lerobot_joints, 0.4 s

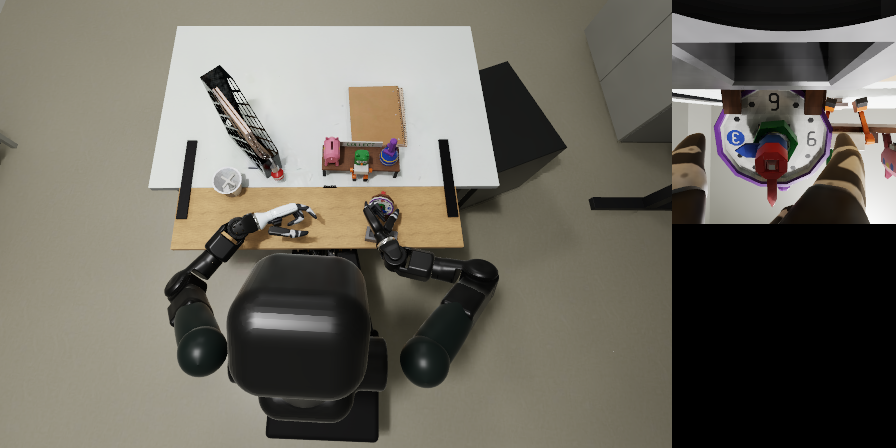R joints -46 -44 82 -18 -122 3 47, 472 -175 64, 92 -17 -34, 18 98 -1, 88, tips 14 7 204, 19 112 202, -3 55 138, -25 64 135, -47 75 136. L joints -29 33 -35 3 -15 -5 -26, 371 44 114, -35 -93 9, 92 -36 -16, 50, tips 6 40 185, 15 140 186, 25 88 133, 47 96 126, 69 107 120. Camera 31 -35 1120, 32 0 -95, 4 -100 1
{"right_j1.pos": -45.7, "right_j2.pos": -43.7, "right_j3.pos": 81.5, "right_j4.pos": -17.9, "right_j5.pos": -122.5, "right_j6.pos": 2.8, "right_j7.pos": 46.8, "right_grip.pos": 90, "right_thumb_x.pos": 13.9, "right_thumb_y.pos": 6.8, "right_thumb_z.pos": 204.5, "right_index_x.pos": 19.0, "right_index_y.pos": 112.2, "right_index_z.pos": 201.9, "right_middle_x.pos": -2.5, "right_middle_y.pos": 54.6, "right_middle_z.pos": 137.7, "right_ring_x.pos": -25.3, "right_ring_y.pos": 63.6, "right_ring_z.pos": 135.3, "right_little_x.pos": -47.3, "right_little_y.pos": 75.0, "right_little_z.pos": 135.5, "left_j1.pos": -29.0, "left_j2.pos": 33.1, "left_j3.pos": -34.7, "left_j4.pos": 2.9, "left_j5.pos": -14.9, "left_j6.pos": -4.8, "left_j7.pos": -26.5, "left_grip.pos": 52, "left_thumb_x.pos": 6.0, "left_thumb_y.pos": 39.7, "left_thumb_z.pos": 185.2, "left_index_x.pos": 15.4, "left_index_y.pos": 140.2, "left_index_z.pos": 185.7, "left_middle_x.pos": 25.2, "left_middle_y.pos": 88.3, "left_middle_z.pos": 133.3, "left_ring_x.pos": 47.0, "left_ring_y.pos": 95.6, "left_ring_z.pos": 126.1, "left_little_x.pos": 68.8, "left_little_y.pos": 106.5, "left_little_z.pos": 120.3}

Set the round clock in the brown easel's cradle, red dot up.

{"right_j1.pos": -46.8, "right_j2.pos": -44.3, "right_j3.pos": 81.0, "right_j4.pos": -21.9, "right_j5.pos": -121.2, "right_j6.pos": 0.2, "right_j7.pos": 49.8, "right_grip.pos": 98, "right_thumb_x.pos": 13.9, "right_thumb_y.pos": 6.8, "right_thumb_z.pos": 204.5, "right_index_x.pos": 18.8, "right_index_y.pos": 111.7, "right_index_z.pos": 202.0, "right_middle_x.pos": -2.5, "right_middle_y.pos": 54.6, "right_middle_z.pos": 137.7, "right_ring_x.pos": -25.3, "right_ring_y.pos": 63.6, "right_ring_z.pos": 135.3, "right_little_x.pos": -47.3, "right_little_y.pos": 75.0, "right_little_z.pos": 135.5, "left_j1.pos": -27.3, "left_j2.pos": 37.2, "left_j3.pos": -33.2, "left_j4.pos": -2.8, "left_j5.pos": -17.1, "left_j6.pos": -2.6, "left_j7.pos": -26.9, "left_grip.pos": 59, "left_thumb_x.pos": 6.0, "left_thumb_y.pos": 40.0, "left_thumb_z.pos": 185.3, "left_index_x.pos": 15.5, "left_index_y.pos": 139.5, "left_index_z.pos": 185.7, "left_middle_x.pos": 25.2, "left_middle_y.pos": 88.3, "left_middle_z.pos": 133.3, "left_ring_x.pos": 47.0, "left_ring_y.pos": 95.6, "left_ring_z.pos": 126.1, "left_little_x.pos": 68.8, "left_little_y.pos": 106.5, "left_little_z.pos": 120.3}
